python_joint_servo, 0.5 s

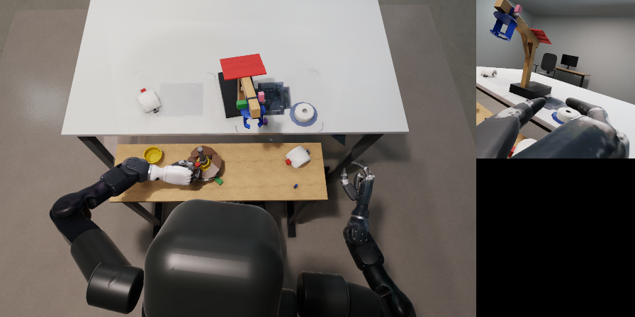R joints 8 -49 20 -10 32 -21 -39, 381 -377 145, 78 61 15, 58 -79 22, 22, tips -1 91 168, 6 137 173, -6 102 117, -26 105 118, -44 107 116. L joints -39 49 -64 11 121 4 53, 409 128 11, 68 -57 -47, -64 -77 0, 19, tips -6 84 180, -5 128 184, 9 98 122, 27 101 123, 45 104 119. Camera 12 -37 1085, 37 1 -93, 4 -100 0
right.servo_j([0.143, -0.862, 0.352, -0.168, 0.553, -0.375, -0.681])
right.gripper.move(0.022)
right.move_thumb(-0.001, 0.091, 0.168)
right.move_index(0.006, 0.137, 0.173)
right.move_middle(-0.006, 0.102, 0.117)
right.move_ring(-0.026, 0.105, 0.118)
right.move_little(-0.044, 0.107, 0.116)
left.servo_j([-0.683, 0.849, -1.124, 0.199, 2.120, 0.078, 0.923])
left.gripper.move(0.019)
left.move_thumb(-0.006, 0.084, 0.180)
left.move_index(-0.005, 0.128, 0.184)
left.move_middle(0.009, 0.098, 0.122)
left.move_ring(0.027, 0.101, 0.123)
left.move_little(0.045, 0.104, 0.119)

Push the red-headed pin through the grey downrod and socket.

right.gripper.move(0.027)
right.move_index(0.006, 0.136, 0.173)
left.servo_j([-0.662, 0.889, -1.121, 0.146, 2.109, 0.076, 0.905])
left.gripper.move(0.026)
left.move_index(-0.005, 0.128, 0.183)
